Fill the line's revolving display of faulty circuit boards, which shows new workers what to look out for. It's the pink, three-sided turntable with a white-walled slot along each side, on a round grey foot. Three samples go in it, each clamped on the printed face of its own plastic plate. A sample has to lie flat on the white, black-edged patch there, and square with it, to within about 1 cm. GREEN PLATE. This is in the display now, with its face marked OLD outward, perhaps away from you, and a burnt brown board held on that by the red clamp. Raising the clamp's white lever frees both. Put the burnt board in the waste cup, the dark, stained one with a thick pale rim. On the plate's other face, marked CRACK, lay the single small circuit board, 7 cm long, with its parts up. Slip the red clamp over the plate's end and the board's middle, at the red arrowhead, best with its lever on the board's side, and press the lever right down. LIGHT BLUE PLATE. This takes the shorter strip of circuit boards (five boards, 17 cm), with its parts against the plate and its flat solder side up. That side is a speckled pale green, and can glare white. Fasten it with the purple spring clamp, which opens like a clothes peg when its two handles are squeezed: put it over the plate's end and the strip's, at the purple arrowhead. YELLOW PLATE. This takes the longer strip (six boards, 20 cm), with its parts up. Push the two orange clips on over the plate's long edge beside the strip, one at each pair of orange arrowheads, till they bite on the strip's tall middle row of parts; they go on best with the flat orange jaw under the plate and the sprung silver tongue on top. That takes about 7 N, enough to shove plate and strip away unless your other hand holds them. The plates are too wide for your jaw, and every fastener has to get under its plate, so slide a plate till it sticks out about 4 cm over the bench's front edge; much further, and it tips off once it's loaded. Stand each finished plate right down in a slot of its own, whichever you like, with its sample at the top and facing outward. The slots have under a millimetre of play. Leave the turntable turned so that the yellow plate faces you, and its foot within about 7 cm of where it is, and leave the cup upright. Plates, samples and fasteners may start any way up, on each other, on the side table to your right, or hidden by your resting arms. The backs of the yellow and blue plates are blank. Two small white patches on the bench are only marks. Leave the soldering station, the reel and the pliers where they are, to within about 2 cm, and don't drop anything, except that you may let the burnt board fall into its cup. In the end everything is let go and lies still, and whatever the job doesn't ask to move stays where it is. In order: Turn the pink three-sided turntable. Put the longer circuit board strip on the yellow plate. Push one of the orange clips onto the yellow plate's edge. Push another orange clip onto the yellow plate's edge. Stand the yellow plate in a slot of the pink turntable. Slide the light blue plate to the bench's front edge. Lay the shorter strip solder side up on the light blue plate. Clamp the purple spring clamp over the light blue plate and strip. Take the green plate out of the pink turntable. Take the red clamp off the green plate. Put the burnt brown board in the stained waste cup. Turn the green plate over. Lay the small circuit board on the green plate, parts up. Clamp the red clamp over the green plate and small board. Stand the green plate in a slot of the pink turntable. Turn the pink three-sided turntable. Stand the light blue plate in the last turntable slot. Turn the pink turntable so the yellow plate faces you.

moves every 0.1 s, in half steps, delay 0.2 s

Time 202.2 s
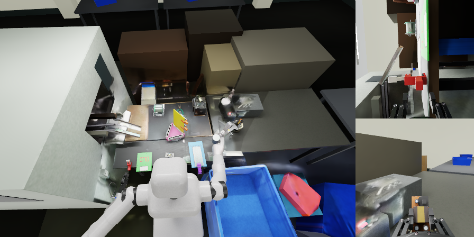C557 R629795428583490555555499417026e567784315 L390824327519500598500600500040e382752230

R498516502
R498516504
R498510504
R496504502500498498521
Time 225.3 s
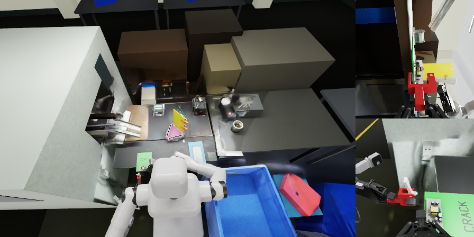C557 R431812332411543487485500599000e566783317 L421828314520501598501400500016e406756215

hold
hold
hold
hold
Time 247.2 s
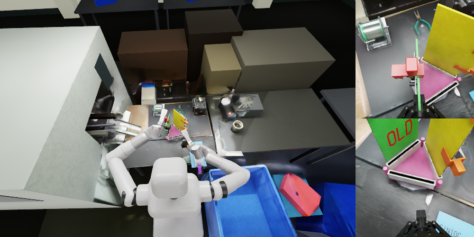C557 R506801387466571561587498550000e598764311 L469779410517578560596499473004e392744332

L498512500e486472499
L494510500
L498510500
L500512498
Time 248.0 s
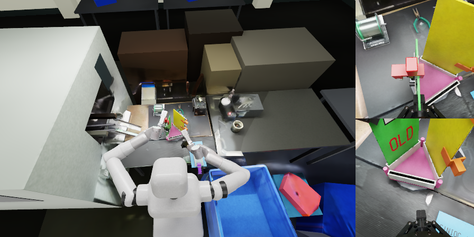C557 R506801387466571561587498550000e598764311 L469783410518578559596499473004e390741332

L498516502
L498518502
L498514500e496492500
L500514500e496490500
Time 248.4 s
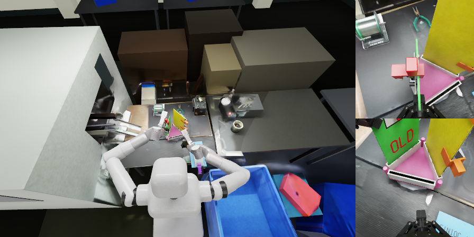C557 R506801387466571561587498550000e598764311 L469786410518578559596499472004e389740332

L498514500
L498510500
L498512500
L498516502
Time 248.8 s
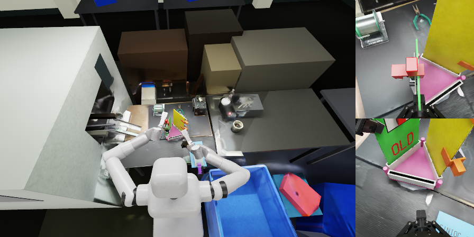C557 R506801387466571561587498550000e598764311 L469788410518579559596499472004e389740332

L498514500
L498508500
L498506500
L498506500
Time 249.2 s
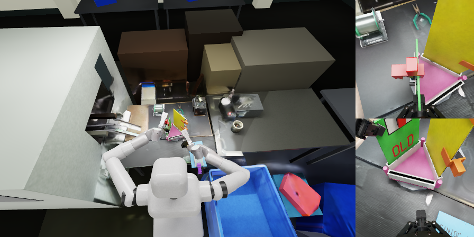C557 R506801387466571561587498550000e598764311 L469789410518578559596499472004e389741331

L498506500
L498506500
L498504500
L498504500
L498504500
L498504500500500500527
L498504498500500500527
L500504498500500500522
L502500498500500500506
hold
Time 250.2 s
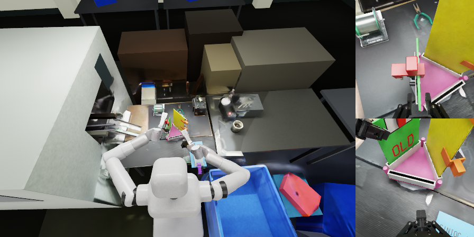C557 R506801387466571561587498550000e599764310 L468790410518578560596499473029e389741331

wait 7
R508504497514486493530 L495480486
R518508493529472488530 L492462471
R537518480533468482524 L486446469
R548522477533470480507 L486446467
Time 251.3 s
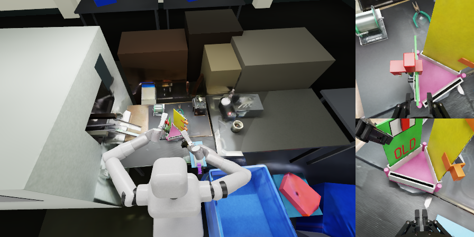C557 R506800387462565566581489558023e602759308 L468787407518579559596499473030e387740330

R560524470535472478500 L469492452508504495470
R568526466539472478500 L454536435517510491470e421514411
R585532453542474477500 L445578452515510491481e426526403
R601536448542476477500 L453586481517508491500
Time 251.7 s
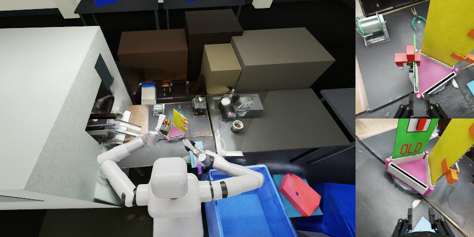C557 R515801383454548574564461566030e612745299 L463784398523573564595497469001e380739323

R612540439540480476500 L464592524517508489500
R618542437540484476500 L477596551517510489500
R614544433537486478500 L484596567521510491500
R611546431535486478500 L498598566522514493500
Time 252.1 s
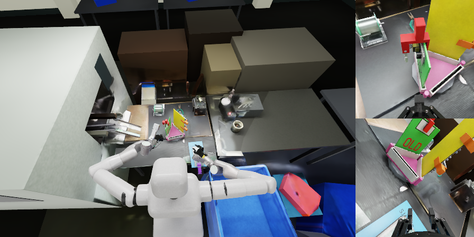C557 R534804373447528580546431556030e617731291 L458798402534560572592495461000e373745311

R605548428535486478500 L507596545522518495500
R601550426535486478500 L510594527522518497500
R583560421538484476500 L504562506510510501500e518538499
R567568416540480474500 L500530498e506520494
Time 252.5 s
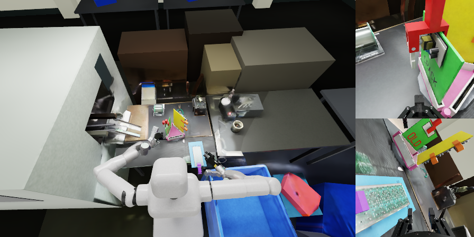C557 R555810360441512580530412536030e618731289 L459814413546543577586500449000e376752312

R531574424538478472500
R504578436538478470500
R479564455533480478500e474582462
R474556466525486482500
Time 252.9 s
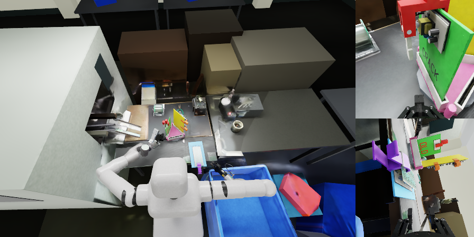C557 R562823345429502571507401510030e615742287 L460818413547544577585500448000e378756312

R483534479513496491500
R494512494
hold
hold
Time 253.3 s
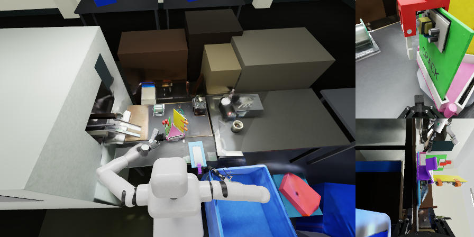C557 R559830341426500567499400499030e612752282 L460818413547544577585500448000e378756312

hold
L508504497
L518508493
L527512488
L529512484
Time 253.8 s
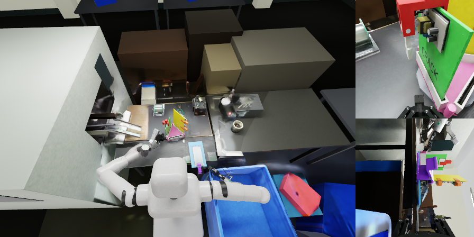C557 R559830341426500567499400499030e612752281 L460818413546544577585501448000e378756312

L528508472500494498500
L527502460500490498500
L535504450498490498500
L541502452498492498500
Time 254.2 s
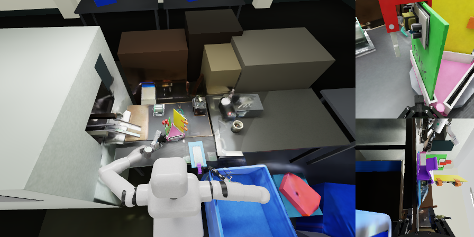C557 R559830341426500567499400499030e612752281 L465820408543543579588501452000e380759312

L547502459498492498500
L550502463498492500500
L554502469500492500500
L558500476500492498500e540542506
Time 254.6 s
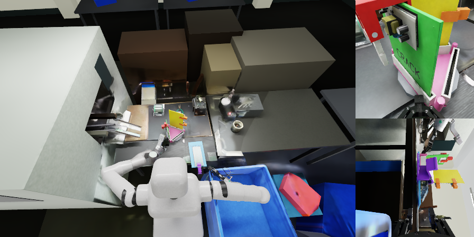C557 R559830341426500567499400499030e612752281 L472820401536544582591500459000e383764312

L559500484498490498500e548544509
L559500490498490498500
L558500500500490498500
L556500505500490498500
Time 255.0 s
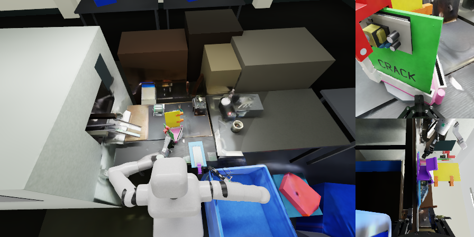C557 R559830341426500567499400499030e612752281 L483820398530544585594500466000e392771315

L553498511500490500500
L551498515500490500500
L549500523500488498500
L545500525500488498500
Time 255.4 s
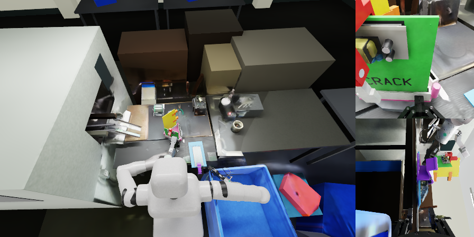C557 R559830341426500567499400499030e612752281 L493820400524544587596500473000e403776319

L527500518500492500500
L517500515e530512498
L513500517500494500500e528512498
L515500519498492498500
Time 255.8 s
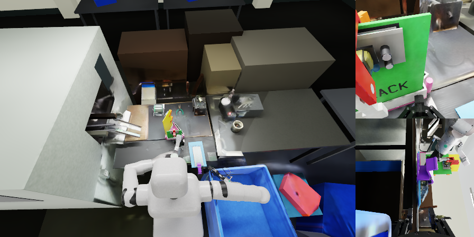C557 R559830341426500567499400499030e612752281 L500820404520544588597500478000e413779321

L515498517500494500500
L507498512
L504496502
L502498492
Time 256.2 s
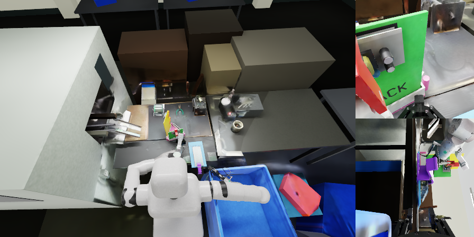C557 R559830341426500567499400499030e612752281 L502821406517544588598500481000e418780321

L505498486
L507500482
L507500484e503514484
L505500488e505514484
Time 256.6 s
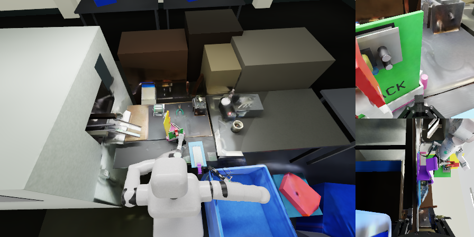C557 R559830341426500567499400499030e612752281 L503820405516544589598500482000e418781321

L502502492
hold
hold
hold
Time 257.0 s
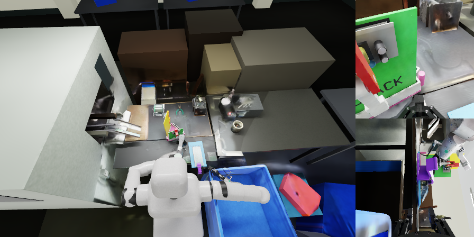C557 R559830341426500567499400499030e612752281 L503820403516544589598500482000e419782319

hold
R485500513
R475500522498502500500
R472496528
R483494519502502502500
R487496517
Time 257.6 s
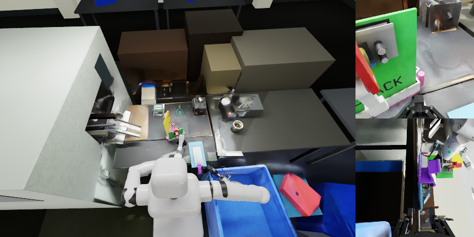C557 R555830344426501567499400500030e612753282 L504820403516543589598500482000e419782319

R487498515e497506488
R487498517e497506486
R489500509
R490500507
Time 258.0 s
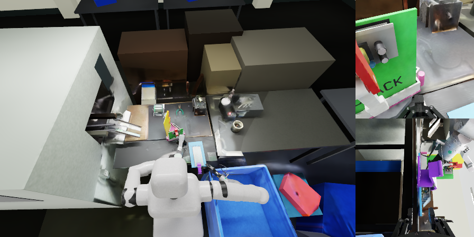C557 R552830347426500568499400499030e611754281 L504820403516543589598500482000e419782319

R489498509
R489498511
R491498509
R496498506500502500470
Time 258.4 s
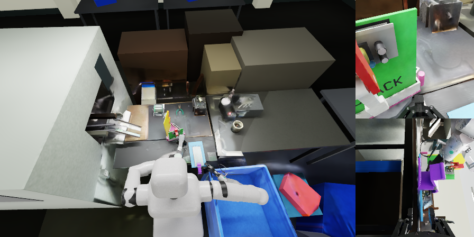C557 R550830348426500568500400499030e611755280 L504820403516543589598500482000e419782319

R500498504500502500470e499500490
R502498502500500500481
hold
hold
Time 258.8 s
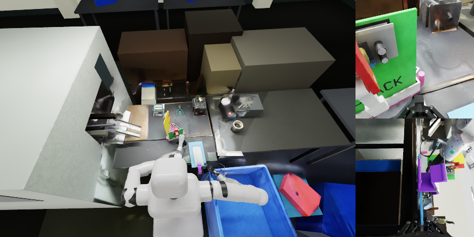C557 R550830349427500568499400499004e610755280 L504820403516543589598500482000e419782319

hold
hold
hold
hold
hold
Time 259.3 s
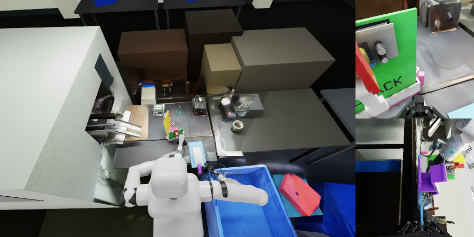C557 R550830349427500568500400499004e611755280 L504820403516543589598500482000e418782319

hold
R500464500 L467486476484504505500
R500430500 L433470450467508512500
R490410533491510509497 L419444447469512510500
R480412565481518519497 L425436445473516508500
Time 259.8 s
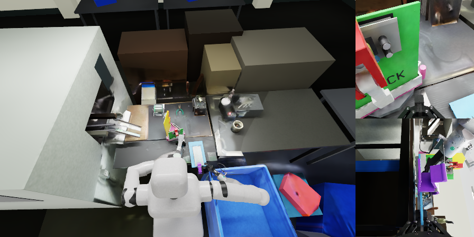C557 R550823350427500568500400499004e613750280 L497819397516556581598502479000e412780318

R471410578479522523497 L427428455478520505500e415468477
R469412580479522523497 L426418467484524503500e413458477
R465412580476522525497 L429426490486522501500
R465412584476522525497 L431434508488520501500
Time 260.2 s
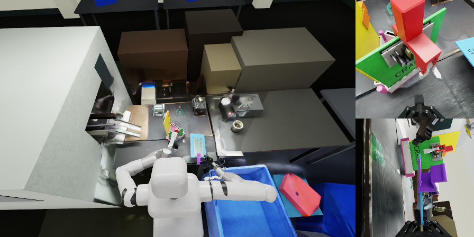C557 R546808365439503580515402515004e617739283 L483807386525571566593501464000e396773316

R461412584474522524497 L455458515496508502500
R457412585474522524497 L479480513
R451410585474520524497
R448408587472520526497
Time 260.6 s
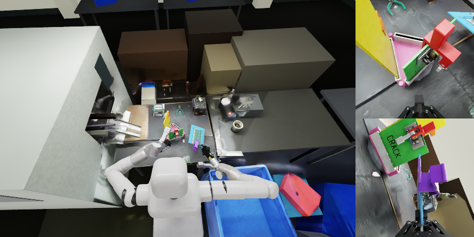C557 R540793382454512588535412531004e617735287 L475798387529574560590500456000e386766315

R443408585470518528497
R439406584468516528497 Le494488506
R435408580468512528497 Le494488506
R433404576468510528497e434612586
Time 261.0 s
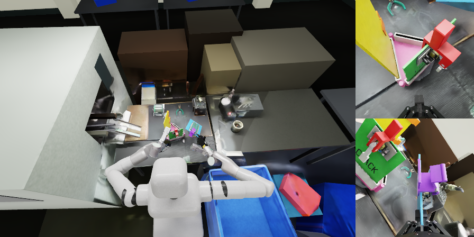C557 R532782398465531588554430547004e614743292 L475798387530574560590500456000e386766315

R436414568466508524497e423588607
R434418562468506524497
R437428552469502520497
R441438544469498518497
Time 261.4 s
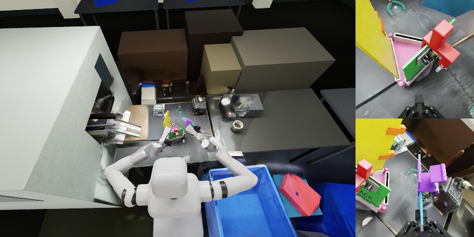C557 R521771410465550579567455559004e603758308 L475798387529574560590500456000e386765315

R448446537471496514497e474436597
R454452531473496512497
R470456530474496506497
R474456530474496506497
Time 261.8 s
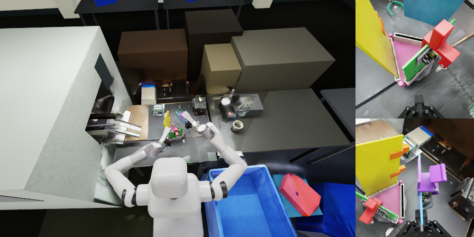C557 R509764415456564563569479569004e594753327 L475798387529574560590500456000e386764316

R472458528474496506497 Le494488504
R466460524474494506497 Le494488504
R479480517488496503497
R493500512
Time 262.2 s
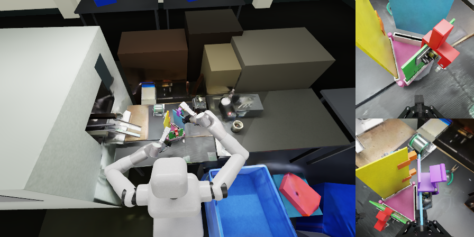C557 R503759418450574545567499575004e592737337 L475798387529574560590500456000e385763316

R498520502e510476495
R500528498e514470493
R506510500
R504498502
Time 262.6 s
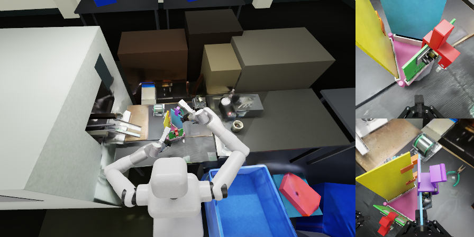C557 R502762420450574544566500575004e591731339 L475798387529574560590500456000e385763316

R498496500
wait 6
R504504500
R506508502
R508510502498500500497
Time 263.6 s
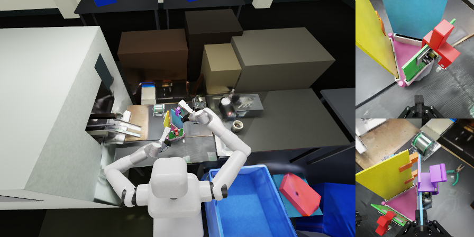C557 R502762420450574545566500575004e593729338 L475798387529574560590500456000e385763316

R508512502e508476497
R510514505e510470495
R512506507
R508504504
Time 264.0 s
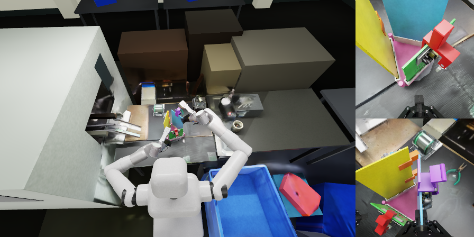C557 R503765420449574544566501575004e593727338 L475798387529574560590500456000e385763316

R504510502
R504514500
R502514498e506484496
R502514496e506480496
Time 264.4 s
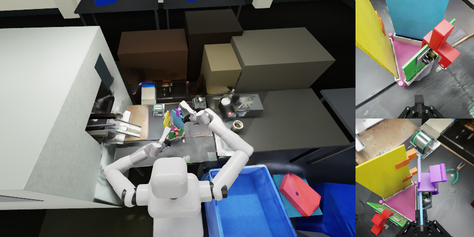C557 R504766421450574544566500575004e594725337 L475798387529574560590500456000e385763316

R506510498
R504512500
R502516502
R500518502
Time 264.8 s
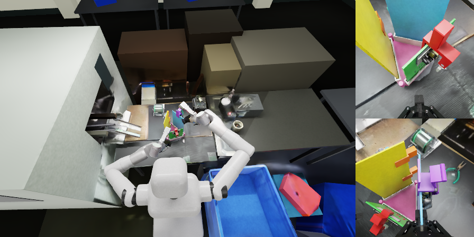C557 R504767420449574544566500575004e595723337 L475798387529574560590500456000e385763316

R500518502
R500518502e498492502
R500516502e498488502
R500510502
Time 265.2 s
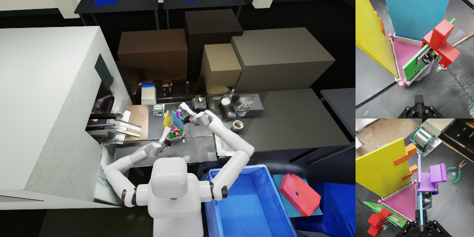C557 R504771421449574544566501575004e595723337 L475798387529574560590500456000e385763316

R500510502
R500510502
R500514502
R500516502
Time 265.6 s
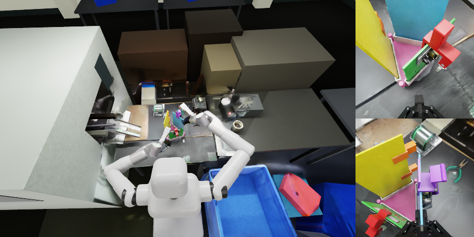C557 R504772421449574544566501575004e595723337 L475798387529574560590500456000e385763316

R500516500
R502512500
R502512498
R502512498
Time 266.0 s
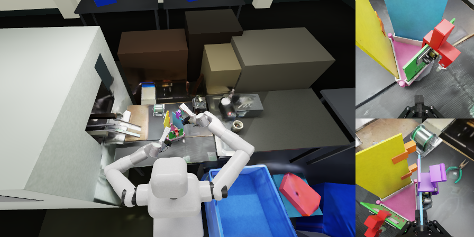C557 R504773421449574545566500575004e595723337 L475798387529574560590500456000e385763316

R502512498
R502512498
R502512498
R502512498
R502512498
R502512498498502500527
R502512498498502500527
R502510496498500500522
R500504498498500498505
hold
